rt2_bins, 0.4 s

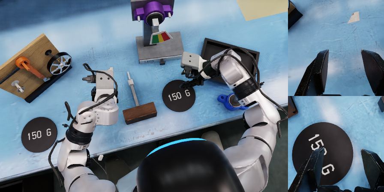R 299 -155 47, 9 59 -81, 90 -39 -19, 50. L 315 124 86, 66 9 -75, -13 -96 -23, 42. Camera 80 40 720, 27 -6 -96, -23 -97 0

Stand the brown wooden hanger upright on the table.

0 128 129 128 128 128 128 98 129 94 118 106 137 147 123
